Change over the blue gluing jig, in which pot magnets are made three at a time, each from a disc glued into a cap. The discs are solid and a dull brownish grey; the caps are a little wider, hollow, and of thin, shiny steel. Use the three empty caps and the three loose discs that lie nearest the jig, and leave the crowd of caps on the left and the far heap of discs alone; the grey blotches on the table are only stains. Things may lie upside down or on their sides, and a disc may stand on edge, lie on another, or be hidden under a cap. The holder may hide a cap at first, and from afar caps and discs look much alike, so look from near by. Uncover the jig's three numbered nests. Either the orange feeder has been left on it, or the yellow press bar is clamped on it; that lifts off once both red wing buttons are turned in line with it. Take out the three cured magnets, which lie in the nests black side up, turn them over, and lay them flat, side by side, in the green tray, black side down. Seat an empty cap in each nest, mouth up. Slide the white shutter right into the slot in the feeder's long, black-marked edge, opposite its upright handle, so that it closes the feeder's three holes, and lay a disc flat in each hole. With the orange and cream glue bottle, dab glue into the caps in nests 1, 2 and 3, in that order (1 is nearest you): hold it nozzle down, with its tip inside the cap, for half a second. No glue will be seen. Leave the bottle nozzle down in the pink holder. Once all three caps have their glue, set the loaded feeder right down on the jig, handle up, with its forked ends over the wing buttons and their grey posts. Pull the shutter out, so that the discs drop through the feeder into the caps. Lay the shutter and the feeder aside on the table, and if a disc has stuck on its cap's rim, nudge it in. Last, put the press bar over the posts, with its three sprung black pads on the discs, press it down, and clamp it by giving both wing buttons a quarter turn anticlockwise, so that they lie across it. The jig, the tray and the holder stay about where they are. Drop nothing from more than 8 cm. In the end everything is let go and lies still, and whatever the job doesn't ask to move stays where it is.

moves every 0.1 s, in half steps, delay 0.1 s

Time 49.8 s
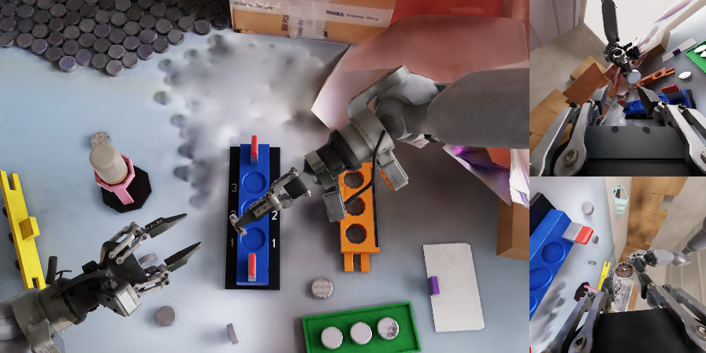C570 R487707305419536454488412453037e605616310 L469697305585512551527574438053e377614223

R507506498521512447490e483386484 L432434578479512546500
R509510496521510446490 L428450584478514548500
R507510496521508447490 L421472588478512550500e553398562
R507512496521508447490 L418480593477512552500
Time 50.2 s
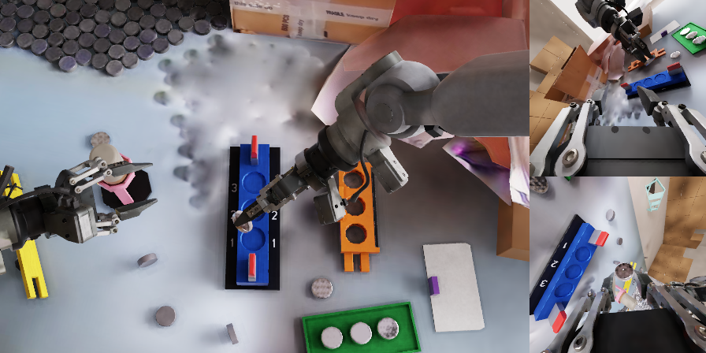C570 R489710307433567468455429446037e601598307 L457689318580545539501565424053e383593224

R507514496519508447490e386390487 L417488597475512554500
R507516496519508445490e361392481 L414494599474514556500e574454611
R509522504523508446490 L415504595475512554500e557496604
R508524502523508448490 L421506596476510548500
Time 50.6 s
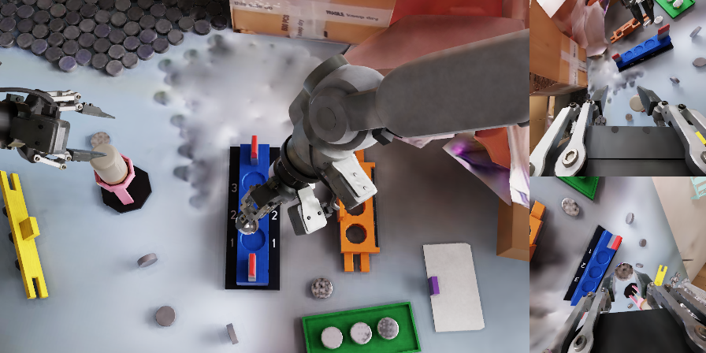C570 R491714307462591484427460445037e580579304 L440688335558579519471542414053e399578246

R504532499520508451490 L431520588479510542500
R501536502520506453490e381510500 L435534583482508539500e543558601
R499564504512504466490e419554528 L443554566484506533500e524578586
R487592493504502484490 L458562562488504526500
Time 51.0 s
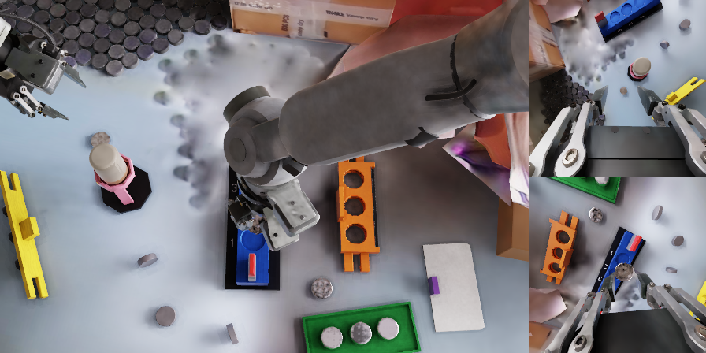C570 R493721309495600499415495447037e556575302 L425694350532595501456516412053e411584267

R496582491500502492490 L468580546489504520500
R502556492e501564537 L475596535492504517500
R500526500e531554534 L481616518495502511500e503594540
R494510490 L489628510497502505500e491600527
